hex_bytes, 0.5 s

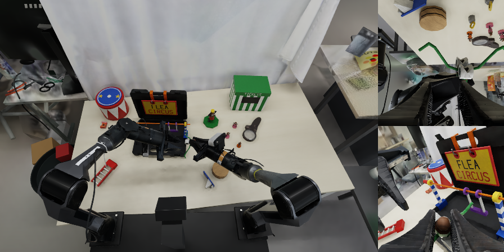R 21 729 396, -78 15 60, 61 40 69, 15. L -49 711 370, 83 56 1, -1 0 100, 28. Camera 950, 0 84 54, 100 0 0

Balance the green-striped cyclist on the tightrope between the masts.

7F9ABC8E46F26D04FFFFF8468B782573787BA41B51
